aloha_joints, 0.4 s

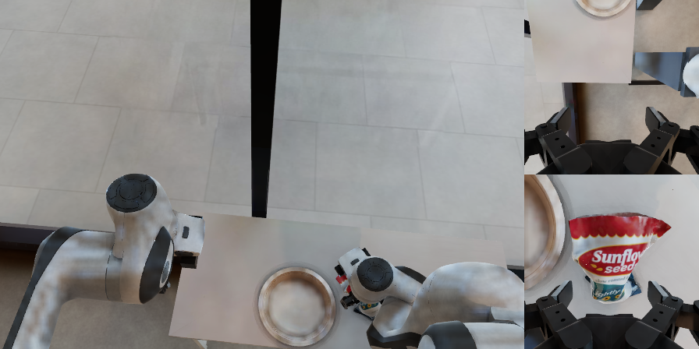R joints 10 9 -12 -159 -64 171 -18, 366 -231 110, 13 -18 -98, 54 -81 22, 85. L joints -1 -41 0 -153 1 111 44, 327 248 395, 0 2 -100, -100 2 0, 85. Camera 80 54 1240, 49 1 -87, 6 -100 2
[-0.016, -0.721, 0.002, -2.673, 0.019, 1.946, 0.776, 1.00, 0.175, 0.151, -0.216, -2.784, -1.118, 2.982, -0.311, 1.00]

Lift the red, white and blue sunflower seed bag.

[-0.016, -0.721, 0.002, -2.673, 0.019, 1.946, 0.776, 1.00, 0.224, 0.364, -0.286, -2.648, -1.350, 3.066, -0.064, 1.00]
